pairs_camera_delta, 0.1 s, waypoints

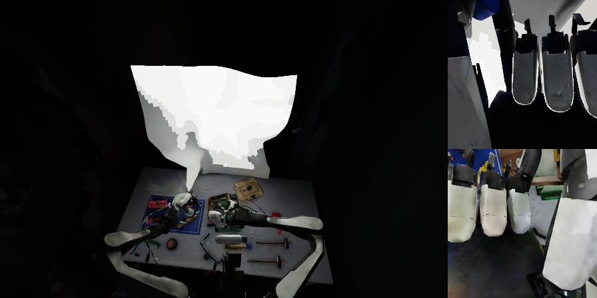R 15 331 1114, 39 28 88, 90 -29 -32, 27, tips 44 99 69, 47 46 75, 26 76 6, 41 75 -7, 54 72 -21. L -150 333 1131, 94 17 29, -5 -77 64, 22, tips 46 -94 67, 45 -46 69, 25 -71 7, 30 -78 -18, 50 -69 -22. Camera 1209, 1 -64 -77

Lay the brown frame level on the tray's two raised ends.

R: position x=-4 y=+4 z=+1 rotation rx=-0.3 ry=+0.0 rz=-0.4 grip=+5 thumb thumb_x=+0 thumb_y=-1 thumb_z=+0 index index_x=+0 index_y=+1 index_z=+0 | L: rotation rx=+0.5 ry=-0.2 rz=-0.4 grip=-22 thumb thumb_x=+0 thumb_y=+0 thumb_z=+0 index index_x=+0 index_y=+0 index_z=+0
